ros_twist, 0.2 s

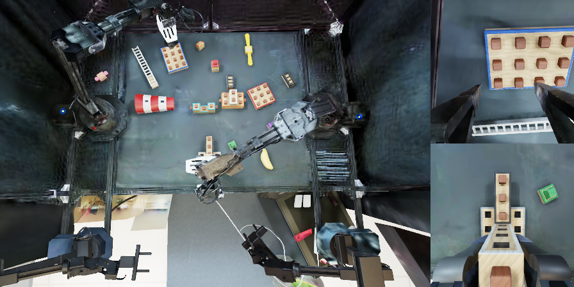R -200 13 117, 26 0 -97, 0 -100 0, 31. L 321 178 89, 1 -1 -100, -95 -32 -1, 54. Camera -310 -5 1035, 19 -1 -98, -1 -100 1

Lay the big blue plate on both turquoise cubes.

right_twist: {linear: {x: 0.002, y: -0.002, z: -0.003}, angular: {x: 0.00, y: 0.00, z: 0.00}}
right_gripper: {position: 0.020}
left_twist: {linear: {x: -0.002, y: 0.001, z: 0.000}, angular: {x: 0.00, y: 0.00, z: 0.00}}
left_gripper: {position: 0.054}
